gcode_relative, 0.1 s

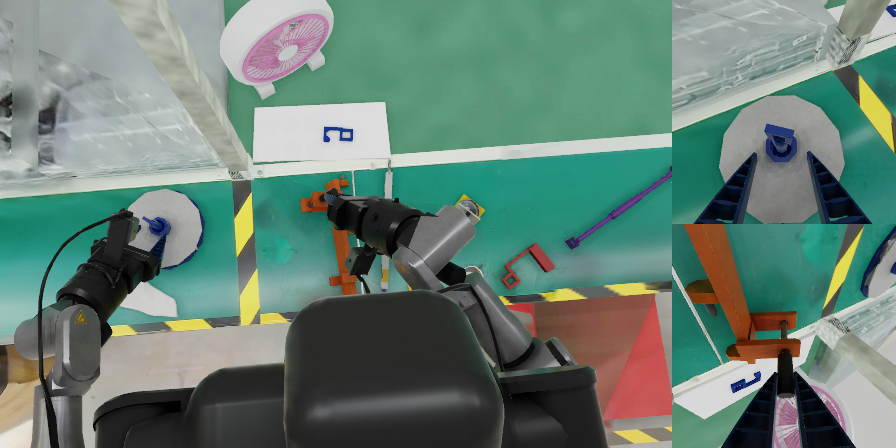R 359 -10 108, 47 49 -73, -6 85 53, 16. L 320 346 69, 65 -28 -70, -39 -92 0, 49. Camera 129 3 1147, 17 -1 -99, -8 -100 0

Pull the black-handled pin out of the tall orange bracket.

T1 G91 G1 X0.7 Y-2.9 Z4.2 A0.0 B0.0 C0.0 S0.0
T2 G91 G1 X0.0 Y0.0 Z0.0 A0.0 B0.0 C0.0 S49.5
